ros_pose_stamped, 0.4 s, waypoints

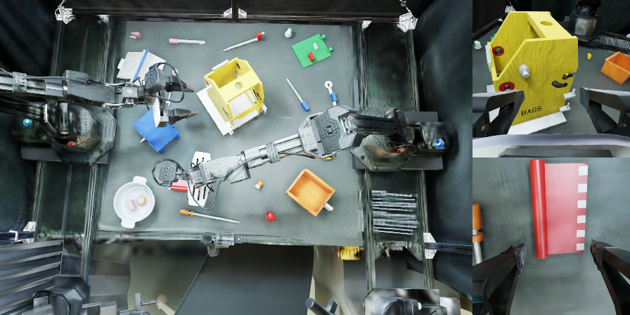R -153 104 32, -2 25 -97, 100 -8 -4, 62. L 58 110 184, 12 -92 -38, -97 -18 14, 63. Camera -267 -11 1064, 19 0 -98, 2 -100 1
right_pose: {position: {x: -0.1527, y: 0.1035, z: 0.0325}, orientation: {x: -0.731, y: -0.670, z: -0.076, w: 0.100}}
right_gripper: {position: 0.0620}
left_pose: {position: {x: 0.0576, y: 0.1097, z: 0.1842}, orientation: {x: 0.664, y: -0.500, z: 0.389, w: 0.398}}
left_gripper: {position: 0.0626}

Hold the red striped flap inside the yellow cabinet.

right_pose: {position: {x: -0.1454, y: 0.1046, z: 0.0108}, orientation: {x: -0.730, y: -0.672, z: -0.080, w: 0.099}}
right_gripper: {position: 0.0623}
left_pose: {position: {x: 0.0574, y: 0.1096, z: 0.1842}, orientation: {x: 0.664, y: -0.500, z: 0.389, w: 0.397}}
